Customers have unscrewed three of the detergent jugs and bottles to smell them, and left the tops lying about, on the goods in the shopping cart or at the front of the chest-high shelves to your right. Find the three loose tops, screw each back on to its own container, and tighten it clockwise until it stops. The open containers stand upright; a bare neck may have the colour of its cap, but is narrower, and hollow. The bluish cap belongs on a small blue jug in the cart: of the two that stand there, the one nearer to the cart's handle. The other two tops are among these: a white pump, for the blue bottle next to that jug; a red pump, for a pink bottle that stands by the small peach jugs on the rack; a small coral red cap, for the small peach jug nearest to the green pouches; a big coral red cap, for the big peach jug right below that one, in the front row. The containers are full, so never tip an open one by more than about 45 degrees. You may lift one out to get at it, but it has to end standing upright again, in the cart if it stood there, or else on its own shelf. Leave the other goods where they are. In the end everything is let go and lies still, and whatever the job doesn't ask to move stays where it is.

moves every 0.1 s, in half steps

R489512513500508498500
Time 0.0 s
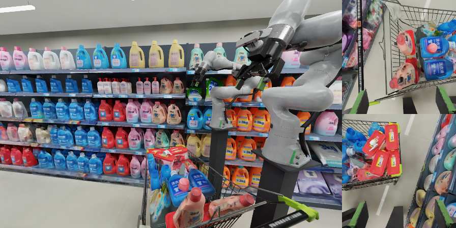C513 R551499533452587489478500597087e693489547 L568503361454588488474500597088e707456416

R478522526499518494500
R450552563499542486500
R421576598498562480500
R401600620499574472500
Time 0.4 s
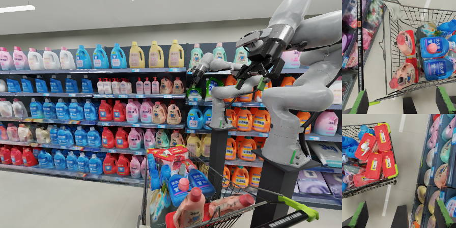C513 R545505540454589496496503600087e689480541 L568503361454588488474500597088e707456416

R392614627501576466500
R395622594503560464500
R395624556505542463500
R401622493509512465500
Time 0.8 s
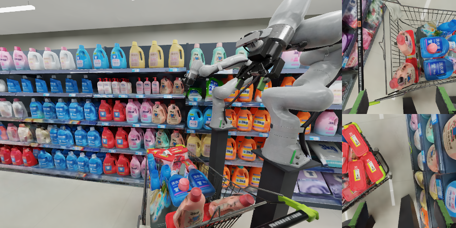C513 R531524552468595506524502597087e671452532 L568503361454588488474500597088e707456416

R404618447511490469500
R411620406511470471494
R412620382509460473494
R415622371509454473492
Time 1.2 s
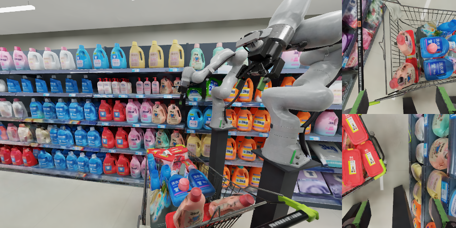C513 R522541541480598508512495599081e646436535 L568503361454588488474500597088e707456416

R413624370508452475500
R411628370507450473500
R409632370507448473500
R407634368507446473500
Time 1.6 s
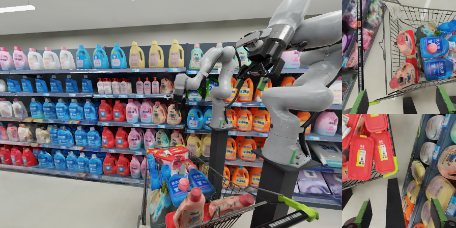C513 R511562519492599508483491598079e612431532 L568503361454588488474500597088e707456416

R407636366507446473500
R407638366508446475494
R405638366508446475494
R407638368508444475491
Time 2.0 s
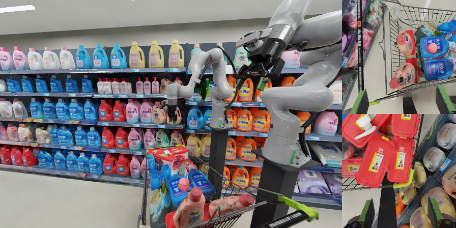C513 R502579501501600510460492591073e585436524 L568503361454588488474500597088e707456416

R409638368508444475500
R411634372510446475495
R411632372510448475500
R419616387508454477500
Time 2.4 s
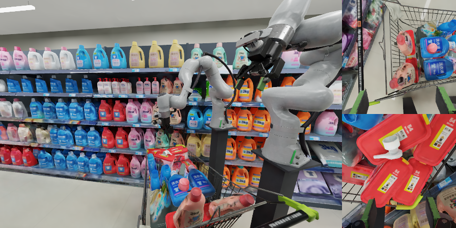C513 R491601479511598515433496574068e560456512 L568503361454588488474500597088e707456416

R426602401508458481500
R441572429507468485500
R453548452505478489500
R467520475503486494500
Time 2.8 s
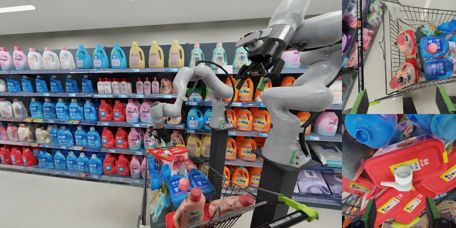C513 R484614467516597518423501564068e550472505 L568503361454588488474500597088e707456416

R477502490504492498500
R486492497504494500500
R490490501504494500500
R494490501
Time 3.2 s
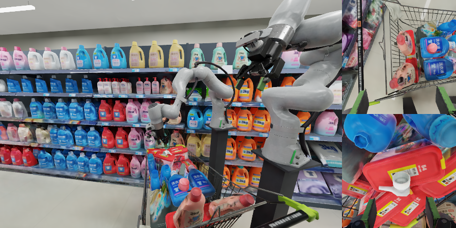C513 R482615467516597519422500562068e549474504 L568503361454588488474500597088e707456416

R496492500
R498494500
R498496498
hold
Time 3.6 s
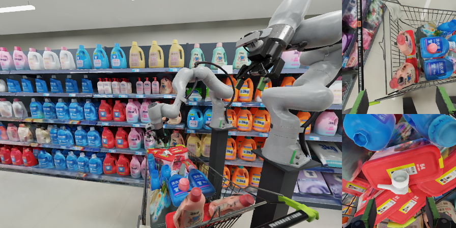C513 R482613467516597521421500561068e549474504 L568503361454588488474500597088e707456416

hold
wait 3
R502514504
R505526506
R511554513498502500500
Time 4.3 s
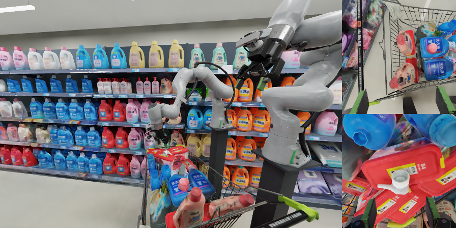C513 R483615467517596521420500561068e548476504 L568503361454588488474500597088e707456416

R514578519
R514598523496504504500
R515608529496506504500
R514590525496506504500
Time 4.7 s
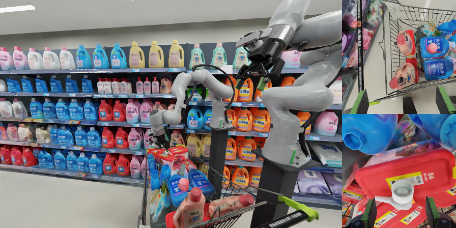C513 R485628470517596521420501561068e545482503 L568503361454588488474500597088e707456416

R510568521498506504500
R503542514499506506500
R497522508499506506500
R492510505499506506500
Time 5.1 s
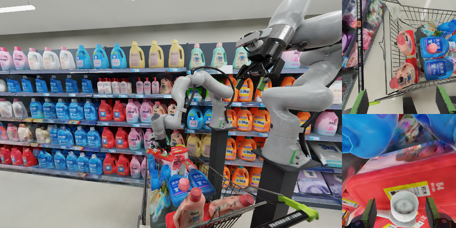C513 R488636472518596520421502561068e544486503 L568503361454588488474500597088e707456416

R492504505499506506500
R492504503499506506500
R492504505499506506500
R492504505499506506500
R492504505499506506500
R492504505499506506500
R496502504498504504500
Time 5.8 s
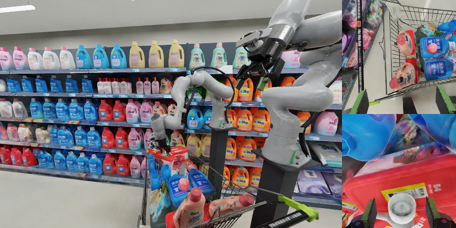C513 R486636472517597520421501562068e544486503 L568503361454588488474500597088e707456416

R500502504
R504500504
R506498501
R506498501
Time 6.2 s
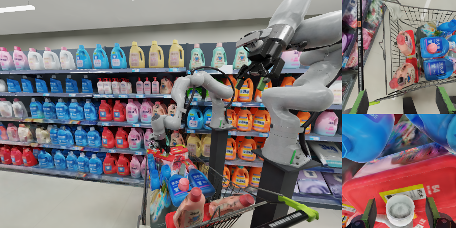C513 R486637472516597519422501562068e543487503 L568503361454588488474500597088e707456416

R504496502
R502494500
R502494500
R500494500
R500494500
R500490500
R500486500
R502488500500500500460
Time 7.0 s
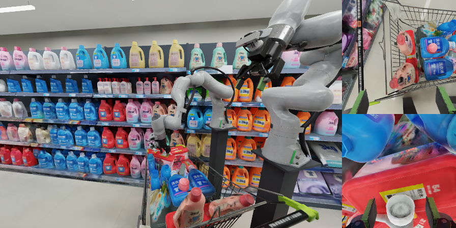C513 R486637472516597519422501562067e544486503 L568503361454588488474500597088e707456416

R504490502500500500460
R504492502502500500460
R504494502502500500460
R504496502502500500464
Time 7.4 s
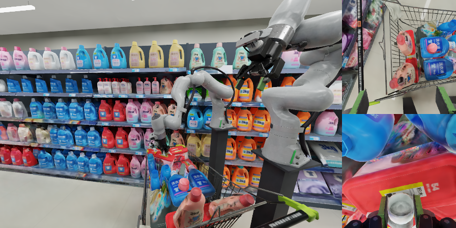C513 R486636472516597519422500562036e544486504 L568503361454588488474500597088e707456416

R504496502500500500464
R504496500500500500464
R502496500
hold
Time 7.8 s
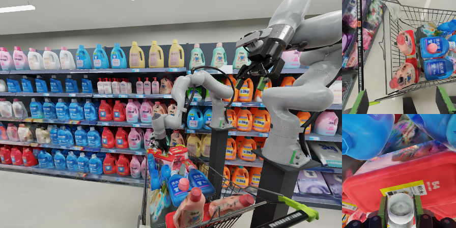C513 R487636472516597519422500562036e544485504 L568503361454588488474500597088e707456416

hold
hold
R500490498
R500478498
R502446502500504498490
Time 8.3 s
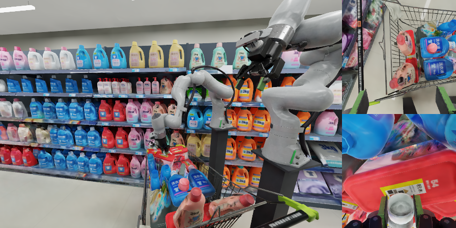C513 R486634472515597519422500562036e545483504 L568503361454588488474500597088e707456416

R506420503502508498490
R526408522503532490490 L487502511506502497500
R546406538502556484490 L474506525512504497500
R563416548500580476490 L435514558525508492495
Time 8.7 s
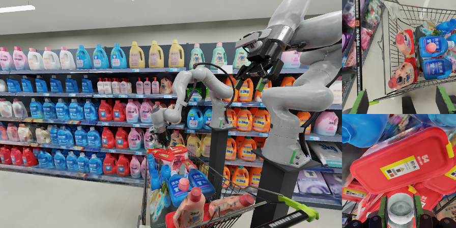C513 R487624474518596519430499571036e547476506 L567503361455588489474499597088e706456416

R573428553500594474490 L402518588539512488495
R577434545499602470490 L372524613549514483492
R579434533499604468490 L355530622552512479500
R576428513497606466490 L351538627552510475494
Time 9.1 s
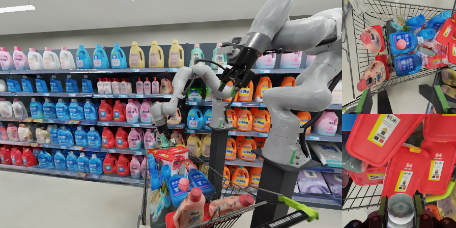C513 R497614484537593507473503596036e549467513 L555507377459590511481480596079e696445405

R570422499495604464490 L351544627550510475500
R563412484492604463490 L360550630548508475494
R554406475490602463490 L366554631546506478500
R543400464486602461490 L376558634544504478493
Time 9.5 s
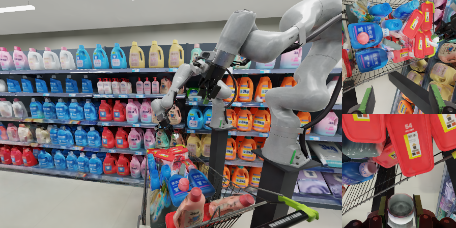C513 R507602485550584479535503594036e554459522 L534516401473588539481455587073e667432394

R534394459484600459490 L382562636540506478500
R520386452480600458490 L391568637538506480494
R507378449476598456490 L399572640538506480500
R491370449472594456490 L409578641536506478494
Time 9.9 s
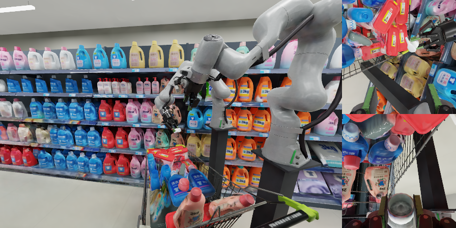C513 R511587480548570447577495563036e560452529 L521528423483581556475441577067e642430395

R479366450470590459490 L417582645536506478500
R470376455470578463490 L425584644534504479494
R466386461471566469490 L431586643532504481500
R469410467476548478490 L444578624529502483500
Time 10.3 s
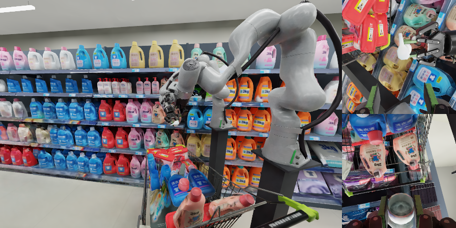C513 R509572475534555424594483530036e566446533 L512542444493572569467433566061e621435400

R471430473481536486490 L452566607525502486500
R476450476485522493490 L461544576519502490500
R478464478488514497490 L469524553514502495500
R478470480488508501490 L477504532510502499500
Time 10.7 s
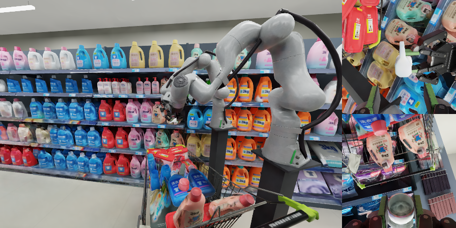C513 R509568474529551419595479521036e569444534 L508551455497567574462431561060e609441404

R476472482488506503490 L484492520508502503500
R476472482488506503490 L491486513506502503500
R476472484488506503490 L493486511506502503500
R479476488490504503490 L495488511506502503500
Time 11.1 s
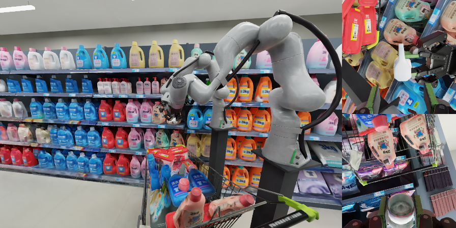C513 R508566473527549417596479519036e569444534 L507551456498566575462430560060e608442404

R483482494492502505490 L495488509506502503500
R485490495 L497492506
R490498497 L496494502
R496502498 L498498500
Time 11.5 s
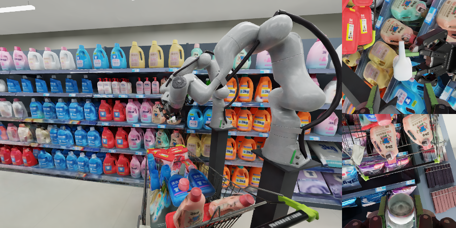C513 R506564472526548416596481519036e570444534 L506549457497564577463428559060e608442404

R498504498
R500506498
R500506500
R500506500
R500506500
R500506500
R500506500
R500506500
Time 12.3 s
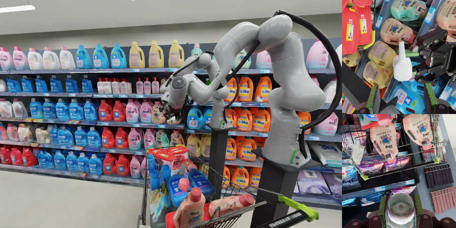C513 R506564472526547416596481519036e569444534 L506550457497564577464428559060e607442404

R498504500
hold
hold
hold
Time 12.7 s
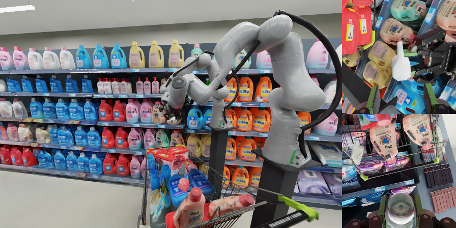C513 R506565472526547416596481519036e569444534 L506550457497564577464428559060e607442404

hold
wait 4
L499510512
L498518522498500498500
L497540549
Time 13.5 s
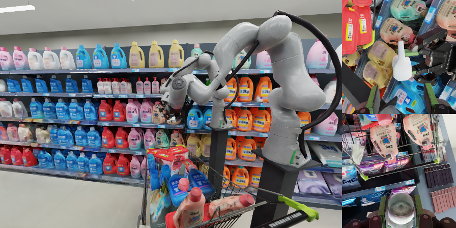C513 R506565472526547416596481519036e569444534 L506551458498564577463428559060e606442405

L495558569496502496500
L491560569494500499500
L490554559494500499500
L488538541
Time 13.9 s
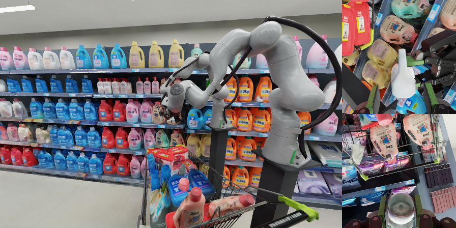C513 R506565472526547416596481519036e569444534 L506558467500564577463429560060e602446407

L491524527
L491512515
L493506511
L495504509
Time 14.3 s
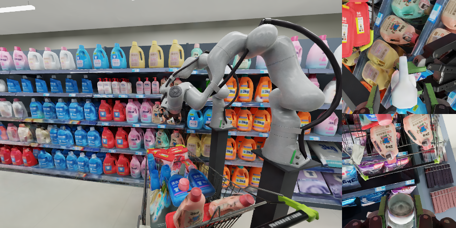C513 R506565472526547416596481519036e569444534 L505560469501564577463429560060e600447409

L497502508
L497504508
L499504506
L499504506
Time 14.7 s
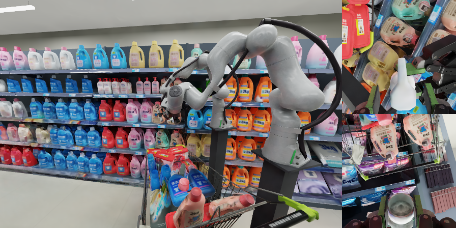C513 R506565472526547416596481519036e569444534 L505560470500565576463429560060e600447409

L500502504
hold
hold
L504500498
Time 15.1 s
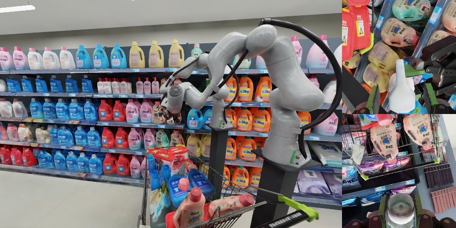C513 R506565472526547416596481519036e569444534 L505561470499565576464429561060e600447409

L504500498
L504500498
L504500498
L504500498
